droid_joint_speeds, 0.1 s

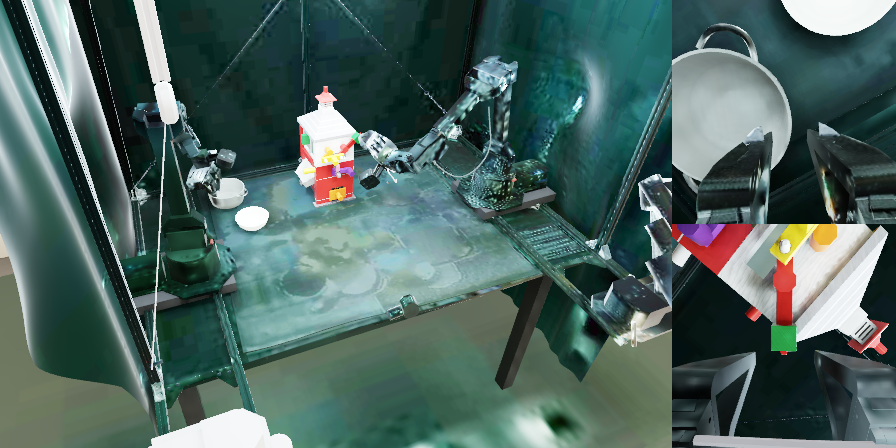R joints 13 11 24 -80 87 -4, 117 -76 239, 97 19 -17, 1 65 76, 41. L joints 79 -3 40 -20 54 121, 269 356 83, -6 -28 -96, -85 52 -10, 25. Camera -1021 484 936, 73 -30 -62, -38 -93 0

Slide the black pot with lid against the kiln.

[0.00, 0.00, 0.00, 0.00, 0.00, 0.00, 0.24, -0.04, 0.06, 0.02, 0.00, -0.07, -0.08, 0.56]
